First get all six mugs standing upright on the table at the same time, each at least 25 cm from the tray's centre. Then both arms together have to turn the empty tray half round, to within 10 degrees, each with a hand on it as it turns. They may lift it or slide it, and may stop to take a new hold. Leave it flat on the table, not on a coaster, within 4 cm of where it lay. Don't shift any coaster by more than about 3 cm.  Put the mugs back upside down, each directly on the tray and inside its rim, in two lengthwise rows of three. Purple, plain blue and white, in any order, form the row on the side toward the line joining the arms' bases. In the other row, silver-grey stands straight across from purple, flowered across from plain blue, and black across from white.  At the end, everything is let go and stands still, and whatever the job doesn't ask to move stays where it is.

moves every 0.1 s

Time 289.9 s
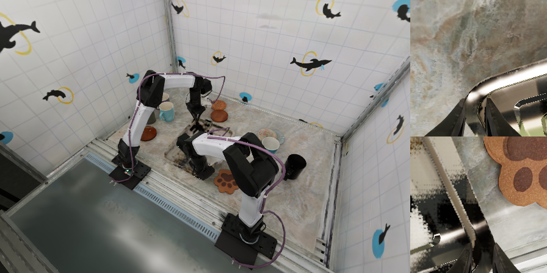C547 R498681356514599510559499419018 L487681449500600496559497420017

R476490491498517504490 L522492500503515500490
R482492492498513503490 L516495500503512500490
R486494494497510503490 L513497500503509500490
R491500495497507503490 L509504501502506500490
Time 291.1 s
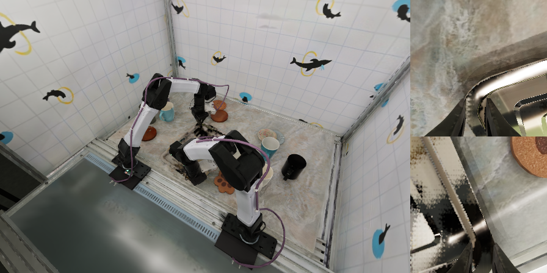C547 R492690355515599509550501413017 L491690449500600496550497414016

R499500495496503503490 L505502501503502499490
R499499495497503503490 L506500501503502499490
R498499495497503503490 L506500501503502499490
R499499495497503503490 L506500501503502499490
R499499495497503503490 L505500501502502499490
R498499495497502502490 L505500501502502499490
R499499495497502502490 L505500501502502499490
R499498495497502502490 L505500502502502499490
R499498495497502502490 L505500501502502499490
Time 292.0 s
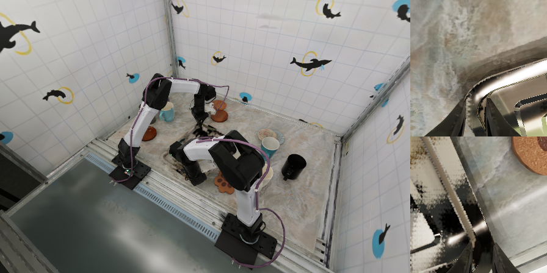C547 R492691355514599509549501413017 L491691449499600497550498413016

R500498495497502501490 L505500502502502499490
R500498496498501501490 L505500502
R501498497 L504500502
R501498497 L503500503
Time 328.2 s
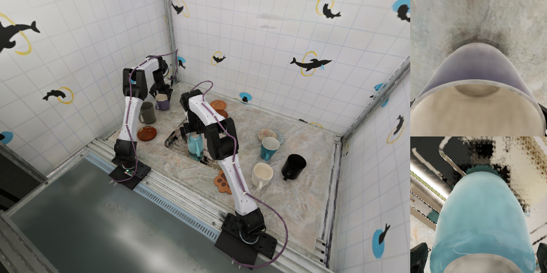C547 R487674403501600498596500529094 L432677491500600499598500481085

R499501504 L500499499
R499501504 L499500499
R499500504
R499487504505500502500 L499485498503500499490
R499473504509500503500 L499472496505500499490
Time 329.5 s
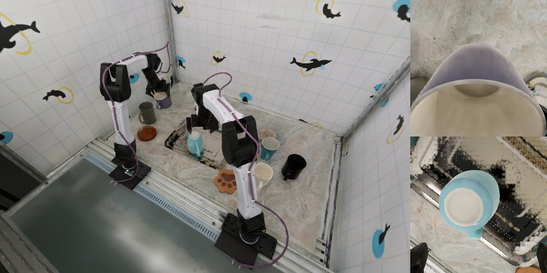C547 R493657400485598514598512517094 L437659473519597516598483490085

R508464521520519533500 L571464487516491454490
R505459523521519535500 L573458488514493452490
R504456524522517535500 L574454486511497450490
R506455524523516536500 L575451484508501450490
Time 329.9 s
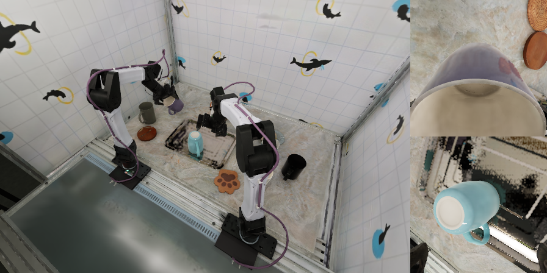C547 R501657401462589527591541493094 L455658460553581525584446499085

R508454524523514536500 L575448481505506450490
R510452524523513536500 L575446478503509450490
R512448524524511537500 L574443474500514451490
R514446522526509537500 L573440470499517452490
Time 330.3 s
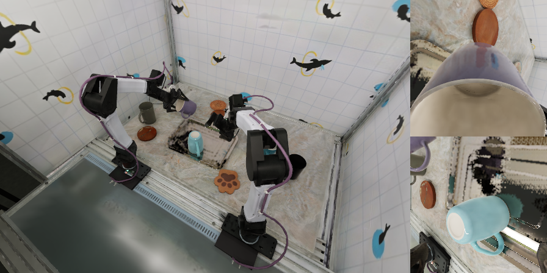C547 R508656404444571542571568480094 L473656449579558517559419503085

R516444520527506537500 L572437467497522454490
R518441519528503536500 L570436463496526456490
R522437518529499535500 L568437461495530460490
R526434515531496534500 L564445458493534465490
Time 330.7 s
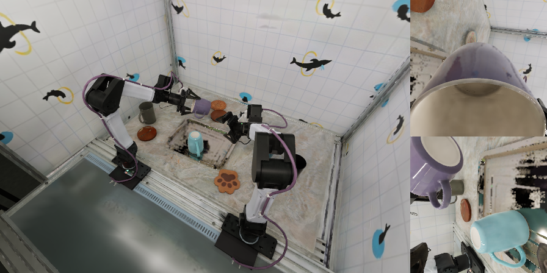C547 R518652408430543557540590481094 L493647439596529496529405506085

R532435512531490531500 L559451454492536471490
R535441509530485528500 L555451452493538474490
R531451504525483520500 L547448460498534477490
R524455497522482512500 L539446468502530479490
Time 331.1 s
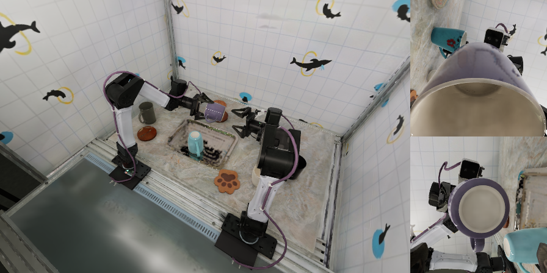C547 R532644413420511559509599494094 L510644426593510465517403517085

R509457492520484504500 L522453479506521483490
R500459493519488498500 L511462488507514487490
R496464495517492496500 L504472493507509490490
R497471497515495495500 L504477496507507491490
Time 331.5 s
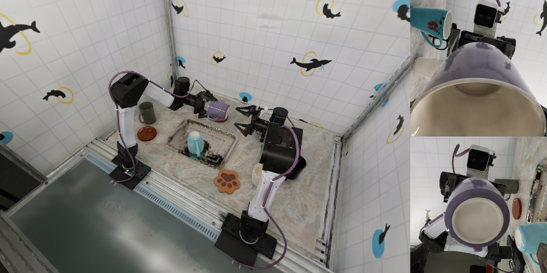C547 R533639411414503551504600501094 L512639422589504455512402516085

R498475499513497495500 L505478498507505491490
R498477500513498495500 L506479499508505491490
R499479500512499496500 L505482499507504493490
R499484499510500496500 L504488498506502495490
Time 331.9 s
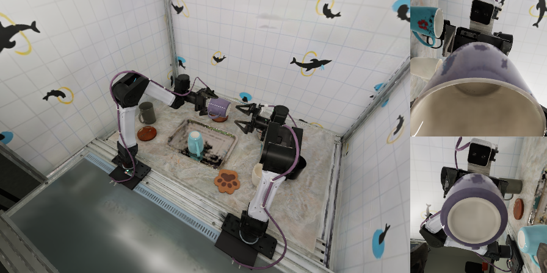C547 R533636412413501550506600508094 L513634422587501451507401512085

R500489499506500498500 L502495498503501497490
R500492500504500499500
R500493500503500499500
R500495500 L500502501
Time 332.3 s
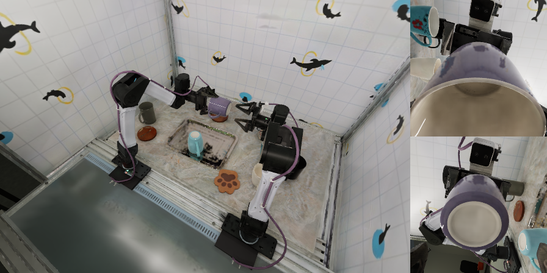C547 R533634412413500549507599513094 L514633421587500450505400508085

R500498499 L500502501
L500503501
L500503501
L500503501
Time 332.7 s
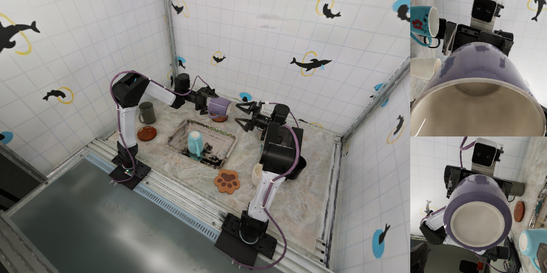C547 R533633411413500549508599514094 L514633421587500450505400508085

L500502501
L500502501
L500502501
R500502500 L500502501
L500502500
L500502500
R490500505 L500502500
R480497510 L500502500
R471497516 L500502500
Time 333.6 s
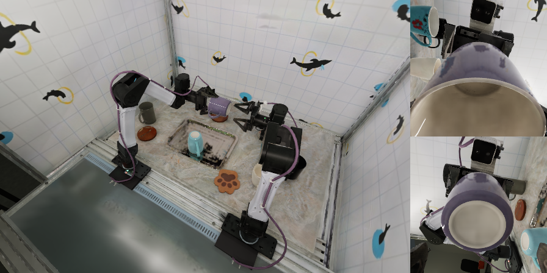C547 R531633411413500548507599512094 L514633421587500450505400509085

R465496521 L500502500
R469496524501503499500 L500502500
R474499525501504499500 L500502500
R486503521500505499500 L500502500
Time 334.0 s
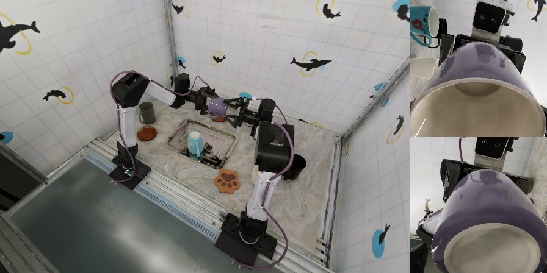C547 R520631415411500546507599512094 L514633421587500450505400508085

R494505516501505499500 L500502500
R498504513502504499475 L500502500
R500504511503503499475 L500502500
R499501510505502498486 L500503500
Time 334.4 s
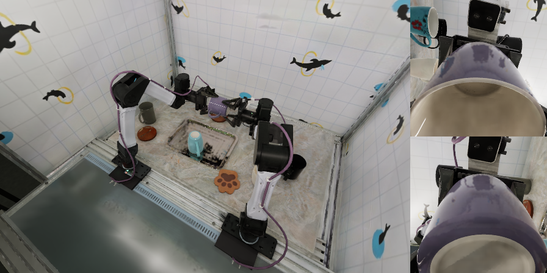C547 R518632417412502548506600508083 L514632422587500450504400508085

R499500509505502498487 L500503500
R499500509505502498487 L500503500
R499500508505502498490 L500503499499500501514
R500500507505502498490 L500503499499500501512
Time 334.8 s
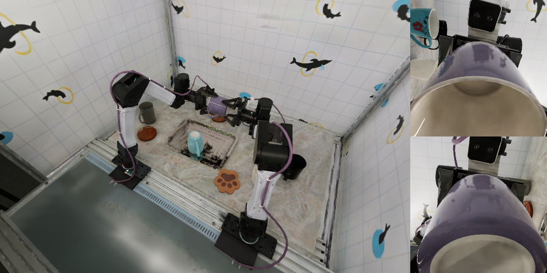C547 R518633418413502549507599509083 L514633422587500451504400508091

R500500506504502499490 L501502498499501501510
R501497500
R502494497
R501494496
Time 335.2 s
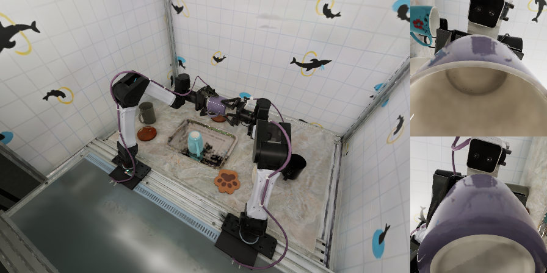C547 R518634420414501551508599512083 L514633421587500450505401509095

R510496490500499500490 L488500507
R520497483499501500490 L477500514
R513499476496507493490 L466500519500499500500
R504501469493512487490 L457498523501498499500
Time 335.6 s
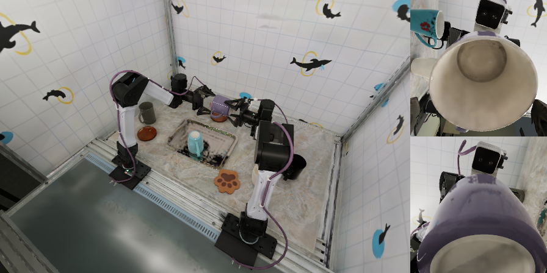C547 R522634418417504555512599511083 L508636426588501453507401512095

R491501466489512479490 L451497520504489500500
R485508468486511474490 L448493516507482500500
R485523470481507470490 L444490514512474504500
R489532472478504467490 L445492519515469507500
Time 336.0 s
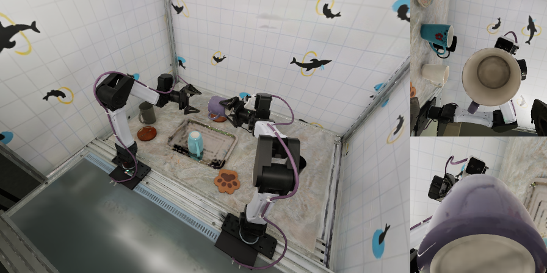C547 R518630412427527563537593504083 L492635431596505471508401512095

R493533471477500465490 L446502524516467514500
R494530466478496465490 L445511525514468520500
R493528463479492466490 L444518524512470526500
R493530462479489467490 L442520522511473531500
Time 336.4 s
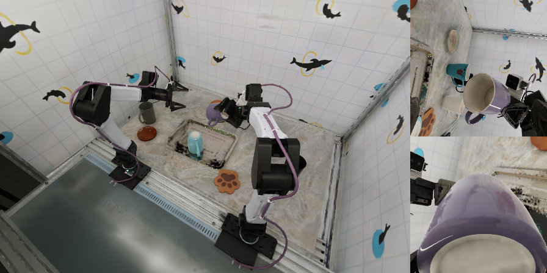C547 R516634409440555558564577494083 L477636439598520503520402505095

R494535463478487467490 L441518521510478535500
R495540464476486467490 L440510521511482537500
R497541463476485468490 L438507519510487540500
R498538462477484469490 L437508515507491542500
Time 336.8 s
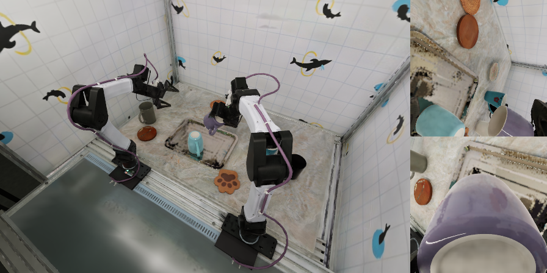C547 R512640405456579543586551496083 L460642447582551526551414508095

R500534462478482469490 L437508513504496543500
R501531462478481470490 L436511513500500544500
R502529463478480470490 L436514511495504544500
R504528461477480471490 L435512509492507543500
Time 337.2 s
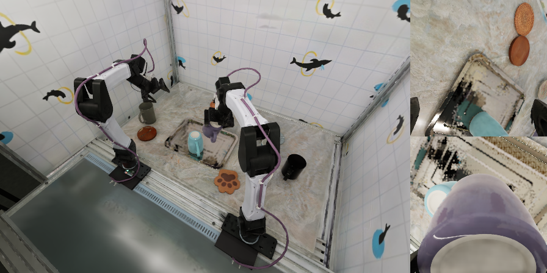C547 R509648401477594526597520512083 L441644454549582529584446511095

R506535462478481473490 L436510508489511541500
R509543462478483476490 L436508506486514540500
R512551465481489482490 L437507504483517537500
R513555468484493487490 L438505502480519535500
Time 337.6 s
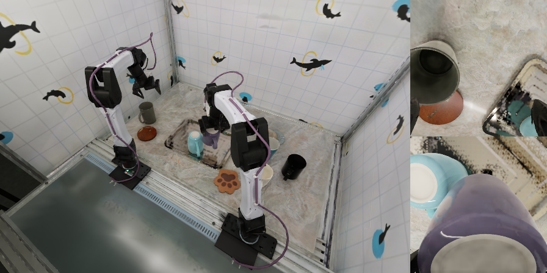C547 R508658397492599515596504526083 L425648461518597513598481505095

R513555471486497491490 L453514495484515525500
R509549477489499494490 L467522489488511517500
R506532482491500496490 L480516485492507509500
R505522483492500497490 L487509489495504505500
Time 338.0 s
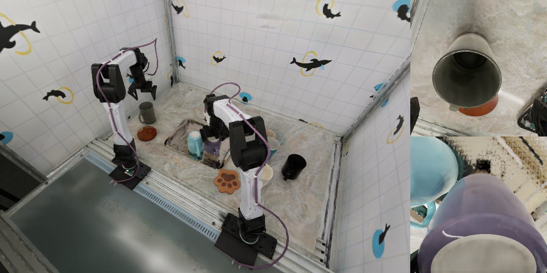C547 R509668396495599512596501528083 L417654460503600501600497496095

R505516480491500496490 L490501496498502503500
R506515477490500496490 L492500496
R507515474488500496490 L493500496
R507515473488500496490 L493500496
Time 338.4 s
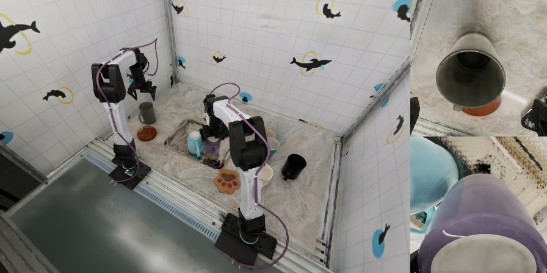C547 R509669397496599513596501528083 L416654460501600501600499495095

R507513475489500496490 L494500496
R505509479491500497490 L496500496
R504505484492500498490 L498500496
R504502488494501498490 L500500496
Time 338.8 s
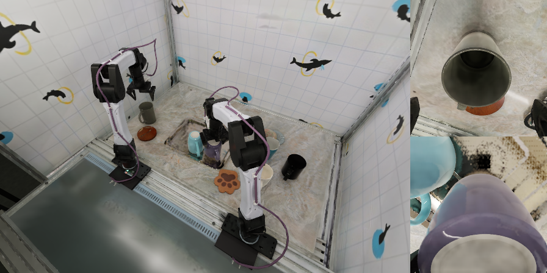C547 R510671393497600508596500528083 L415654460501600500600499495095

R503501492496501499490 L500500497
R501499496
hold
hold
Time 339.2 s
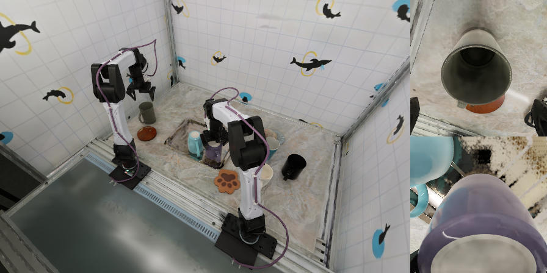C547 R510672391499600504596500528083 L415654459501600499600499495095

hold
R500499502
R500498502
R500498502
R500498502
R499498502
R500499501
R500499502
R499505502499500500490 L500510501
R499512503497500499490 L500522502
R499515504497500499490 L500531504
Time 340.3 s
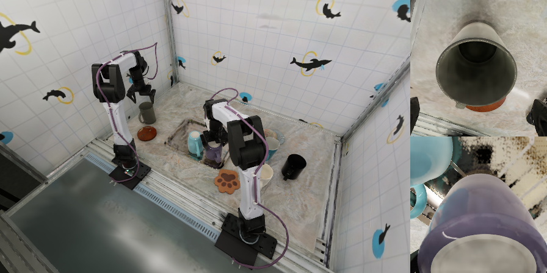C547 R510673391499600503596500528083 L415658457500600496600499495095

R499515504497500499490 L500534510504500499500
R499509504 L500532514507500499500
R499505505500500500490 L501531516507500499500
R498503505 L502519517508501499500
